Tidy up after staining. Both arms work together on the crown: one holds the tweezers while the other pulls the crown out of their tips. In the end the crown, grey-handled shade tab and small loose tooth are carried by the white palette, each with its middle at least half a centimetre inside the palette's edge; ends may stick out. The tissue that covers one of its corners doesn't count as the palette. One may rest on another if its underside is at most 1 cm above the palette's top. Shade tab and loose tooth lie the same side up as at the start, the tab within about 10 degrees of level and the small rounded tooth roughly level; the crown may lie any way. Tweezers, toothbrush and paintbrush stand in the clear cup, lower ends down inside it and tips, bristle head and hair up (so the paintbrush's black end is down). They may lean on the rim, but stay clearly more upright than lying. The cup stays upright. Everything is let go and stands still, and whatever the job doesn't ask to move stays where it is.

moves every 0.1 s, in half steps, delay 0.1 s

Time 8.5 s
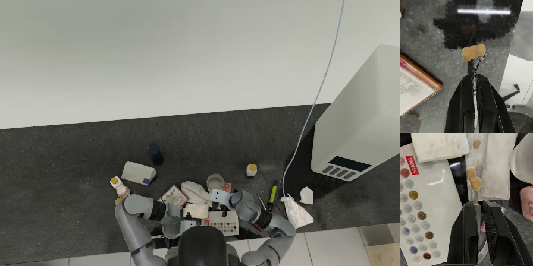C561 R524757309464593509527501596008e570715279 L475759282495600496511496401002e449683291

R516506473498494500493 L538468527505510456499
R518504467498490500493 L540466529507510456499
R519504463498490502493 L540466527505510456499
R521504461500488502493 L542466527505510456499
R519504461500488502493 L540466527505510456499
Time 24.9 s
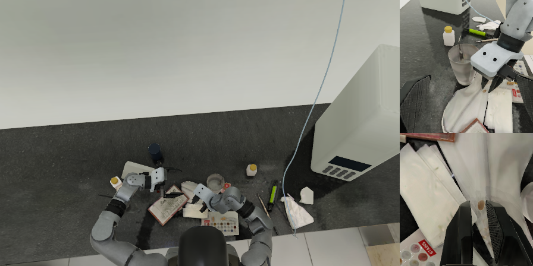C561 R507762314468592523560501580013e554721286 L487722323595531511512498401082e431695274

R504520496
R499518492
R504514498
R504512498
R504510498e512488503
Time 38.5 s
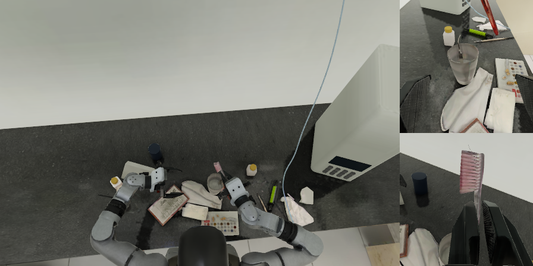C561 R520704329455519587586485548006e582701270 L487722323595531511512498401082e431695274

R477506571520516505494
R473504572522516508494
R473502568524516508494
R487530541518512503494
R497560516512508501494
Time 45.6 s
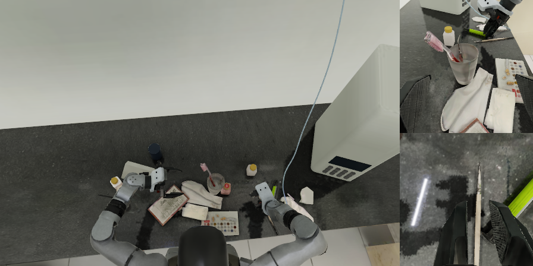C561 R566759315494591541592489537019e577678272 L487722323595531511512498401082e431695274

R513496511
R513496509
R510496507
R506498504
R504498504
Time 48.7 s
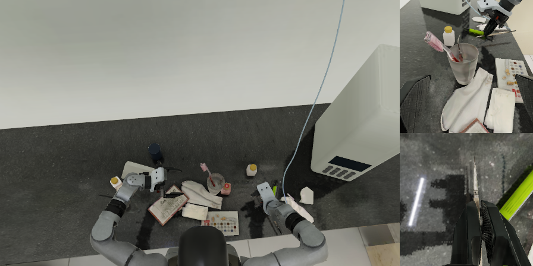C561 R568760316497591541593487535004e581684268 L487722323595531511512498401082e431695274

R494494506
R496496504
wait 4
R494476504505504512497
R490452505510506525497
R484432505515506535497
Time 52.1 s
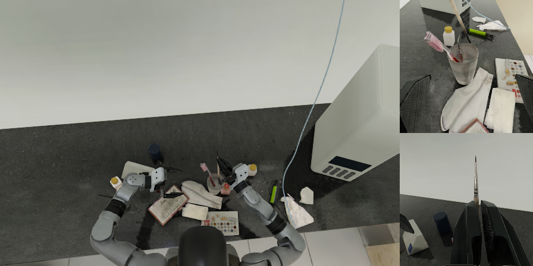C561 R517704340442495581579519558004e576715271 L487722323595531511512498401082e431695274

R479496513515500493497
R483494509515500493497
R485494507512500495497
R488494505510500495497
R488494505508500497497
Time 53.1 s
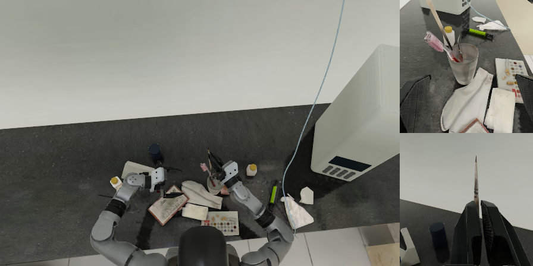C561 R509702345441486580579509560004e569719276 L487722323595531511512498401082e431695274

R500496498
R500496498
R500496498
R500496498
R500496498
R500496498
R498496498
R500496498
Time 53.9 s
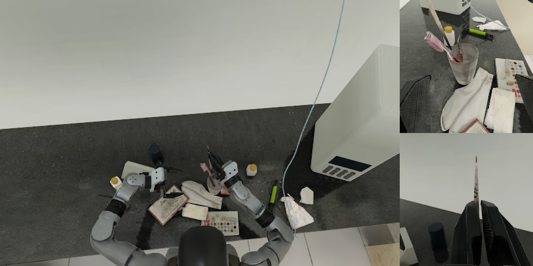C561 R509702345441486580580507560004e569719277 L487722323595531511512498401082e431695274

hold
hold
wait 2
R508516499
R516532495
R521554491
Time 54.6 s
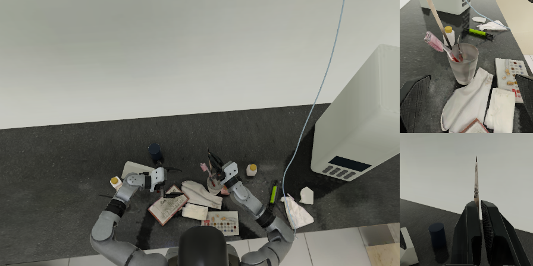C561 R509702345441485579579507561004e569719276 L487722323595531511512498401082e431695274

R519566489
R513570487
R509564487
R507550490
R505542490
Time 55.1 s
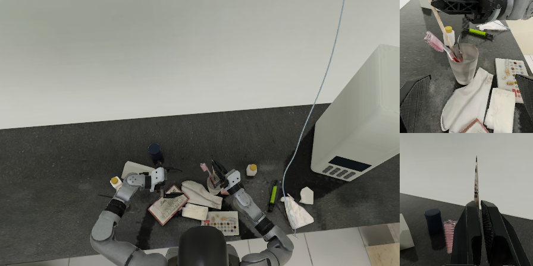C561 R513715342441485580580507560004e570724269 L487722323595531511512498401082e431695274

R503538492
R503532492
R502528494
R501528492
R500528494e489514485
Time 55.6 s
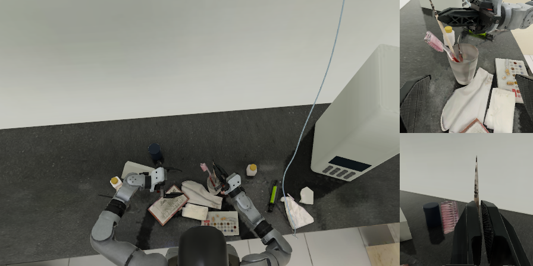C561 R515721341442484580580506560004e568726267 L487722323595531511512498401082e431695274

R498520494
R502516496
R502518496
R502522496
R500520496
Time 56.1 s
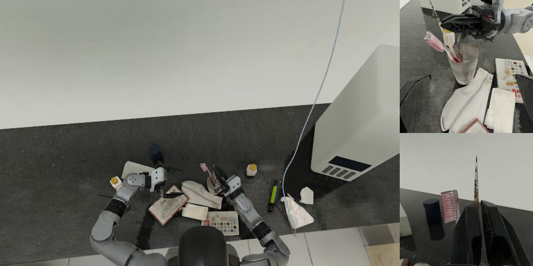C561 R515724340441484579580506560004e567728265 L487722323595531511512498401082e431695274

R500518496
R498514494498500500515
R498512494498498500515
R496510496498498500510
R496510496
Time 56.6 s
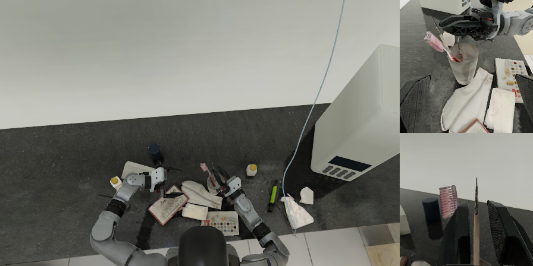C561 R515725340442484579580506560016e567729264 L487722323595531511512498401082e431695274

R498510498
R498508496
R498506498
hold
hold
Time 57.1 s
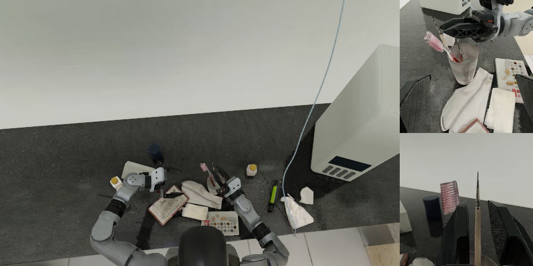C561 R515727340441485579580506560017e567729264 L487722323595531511512498401082e431695274

hold
R513494483
R527488464
R540472449500500500500
R546458447
R531462464
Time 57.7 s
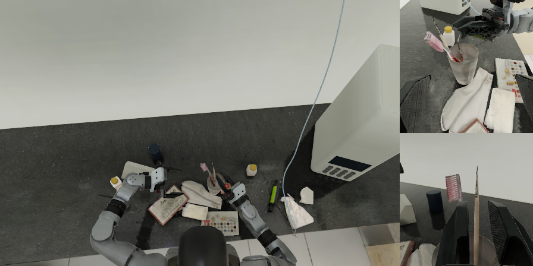C561 R520727333440488579579505561017e572725258 L487722323595531511512498401082e431695274

R542446469496500498540
R561432466491500491540
R562432468489500489540
R548430479492498495531e534414468
R527452492498500498518e515454483
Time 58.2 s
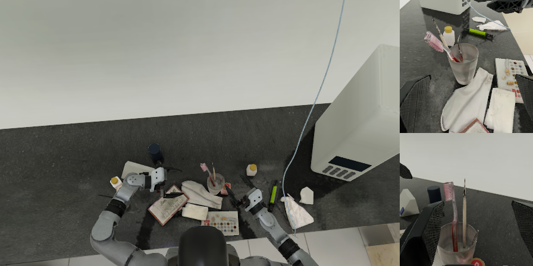C561 R531718325440496580580504560064e583711250 L487722323595531511512498401082e431695274

R512470499500500500506
R502484502
R504496502
hold
R504500502
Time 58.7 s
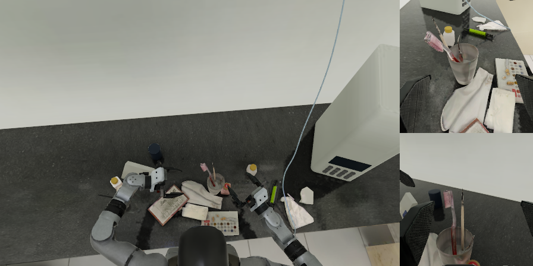C561 R534712324439497580579504561081e585705248 L487722323595531511512498401082e431695274

R504500502
hold
hold
hold
hold
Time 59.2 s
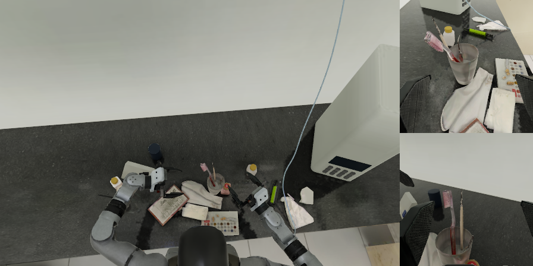C561 R534712324440497580580504560081e585705248 L487722323595531511512498401082e431695274

hold
hold
hold
hold
hold
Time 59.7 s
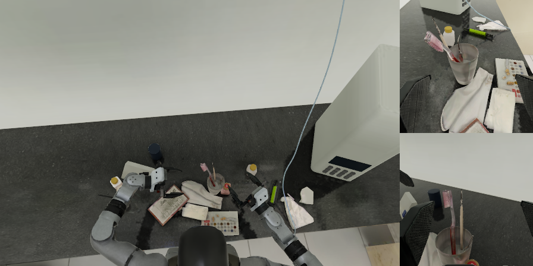C561 R534712324440498580580504560081e585705248 L487722323595531511512498401082e431695274

hold
hold
hold
hold
hold
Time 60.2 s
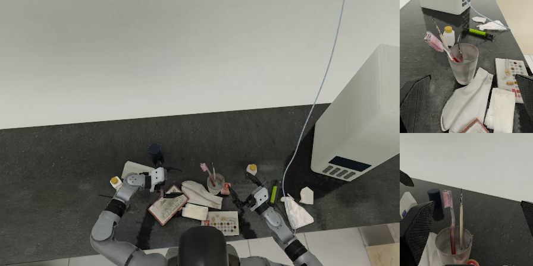C561 R535712324440498580580504560081e585705248 L487722323595531511512498401082e431695274

done
